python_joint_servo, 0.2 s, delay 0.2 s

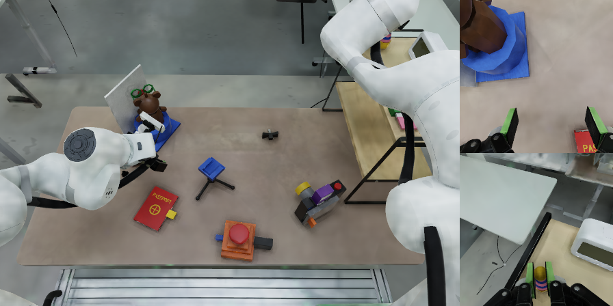R joints 43 16 -39 -80 -38 110 75, 713 -450 413, 38 -67 -64, -87 -50 1, 18. L joints -19 -17 1 -157 1 170 15, 476 234 97, 46 -17 -87, -53 -84 -11, 86. Camera -2 3 879, 53 -2 -85, 0 -100 2
right.servo_j([0.744, 0.271, -0.679, -1.391, -0.661, 1.926, 1.311])
right.gripper.move(0.018)
left.servo_j([-0.340, -0.297, 0.024, -2.743, 0.017, 2.973, 0.256])
left.gripper.move(0.086)

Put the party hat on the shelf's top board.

right.servo_j([0.747, 0.265, -0.679, -1.405, -0.667, 1.933, 1.318])
right.gripper.move(0.000)
